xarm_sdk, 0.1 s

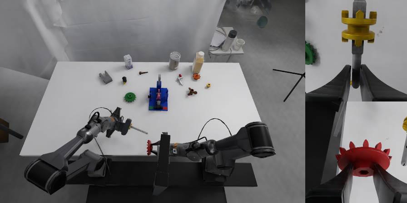R 63 18 94, 25 76 -60, 92 1 39, 26. L 205 201 99, 43 -19 -88, -80 37 -47, 10. Camera -173 38 927, 52 -2 -85, -1 -100 2
right.set_servo_cartesian([63.3, 17.6, 94.0, 146.9, -44.3, 114.9])
right.set_gripper_position(213)
left.set_servo_cartesian([204.7, 201.2, 99.2, -151.8, 0.3, -114.3])
left.set_gripper_position(78)

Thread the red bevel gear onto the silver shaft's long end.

right.set_servo_cartesian([88.6, 11.4, 93.7, 142.1, -49.4, 107.5])
right.set_gripper_position(0)
left.set_servo_cartesian([204.8, 201.1, 99.3, -151.7, 0.3, -114.3])
left.set_gripper_position(0)
